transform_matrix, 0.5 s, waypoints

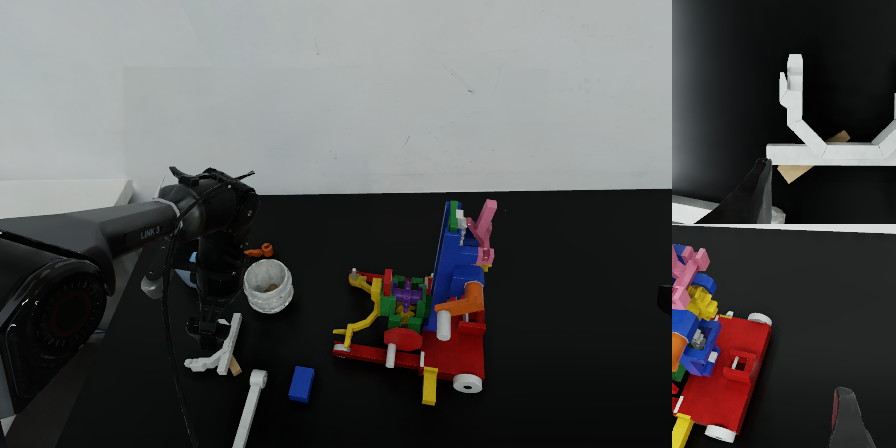R 223 -287 302, 76 3 -65, 4 -100 0, 39. L 351 224 93, -7 27 -96, 99 -5 -9, 99. Camera 20 25 635, 68 3 -73, -1 -100 -4
right matrix: 0.649 0.041 0.759 0.223 0.023 -0.999 0.034 -0.287 0.760 -0.004 -0.650 0.302; gripper: 0.039
left matrix: 0.075 0.994 -0.074 0.351 0.962 -0.053 0.267 0.224 0.262 -0.091 -0.961 0.093; gripper: 0.099

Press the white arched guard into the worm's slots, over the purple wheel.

right matrix: 0.650 0.041 0.759 0.223 0.023 -0.999 0.035 -0.287 0.760 -0.005 -0.650 0.302
left matrix: 0.091 0.992 -0.091 0.345 0.953 -0.060 0.297 0.239 0.289 -0.114 -0.951 0.045; gripper: 0.100
